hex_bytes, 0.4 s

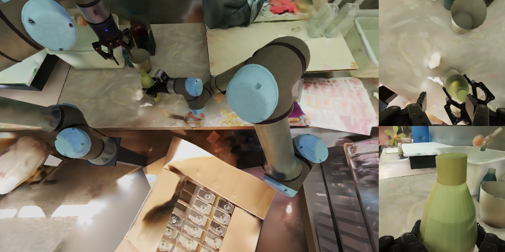R -242 638 472, -84 40 37, 41 0 91, 72. L -284 450 463, 0 100 3, 86 -1 51, 60. Camera 774, -3 94 34, 100 3 0

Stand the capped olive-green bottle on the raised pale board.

8978027BC800800800A2186973172480080080051F
